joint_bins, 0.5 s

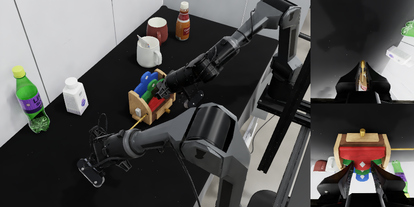R joints 58 111 -78 -52 55 -84, 334 -13 98, 66 -10 -75, 14 99 0, 44. L joints 5 95 -51 -55 39 -27, 361 235 59, 40 -46 -79, 86 -13 50, 11. Camera -2 635 787, 33 -61 -72, -88 -48 0

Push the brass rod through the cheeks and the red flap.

128 128 128 128 128 128 82 121 126 130 127 124 123 0
